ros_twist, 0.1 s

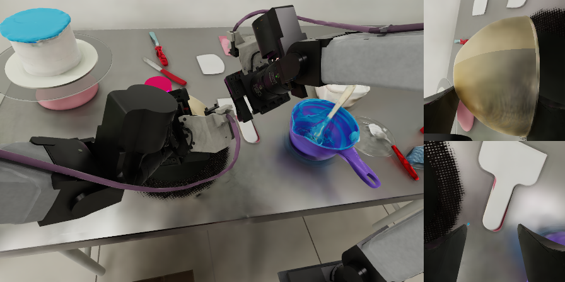R 373 -213 94, 59 11 -80, 35 -93 12, 67. L 315 -22 142, 79 -48 -38, -55 -27 -79, 74. Camera -15 -19 502, 59 -16 -79, -17 -98 8

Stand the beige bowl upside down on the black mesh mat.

right_twist: {linear: {x: 0.030, y: -0.016, z: -0.071}, angular: {x: 0.09, y: 0.54, z: -0.49}}
right_gripper: {position: 0.067}
left_twist: {linear: {x: -0.007, y: -0.009, z: -0.045}, angular: {x: 0.49, y: -0.44, z: -0.21}}
left_gripper: {position: 0.060}
